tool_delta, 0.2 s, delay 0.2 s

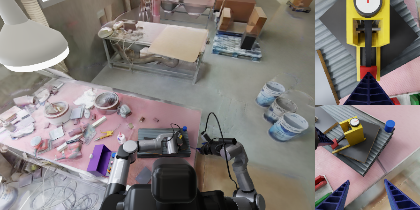R 328 984 476, -40 76 51, 79 0 61, 62. L 151 1090 511, 19 91 37, 89 0 -46, 0. Camera 1234, 1 75 66, 100 -2 0

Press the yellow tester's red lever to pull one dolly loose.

R500500500500500500501 L511499468500499500500
